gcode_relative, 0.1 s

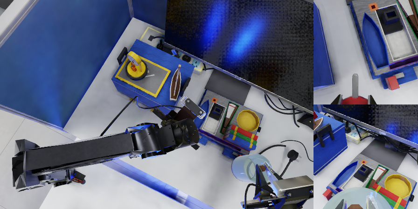R 277 -236 282, 76 51 -39, 55 -83 -2, 15. L 331 -10 167, 58 -19 -79, -31 -95 0, 21. Camera 176 10 828, 25 12 -96, 42 -91 0

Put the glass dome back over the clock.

T1 G91 G1 X0.4 Y-12.9 Z4.3 A-0.1 B-0.1 C-0.1 S0.0
T2 G91 G1 X3.7 Y-10.1 Z-6.8 A-0.3 B0.1 C0.8 S10.8
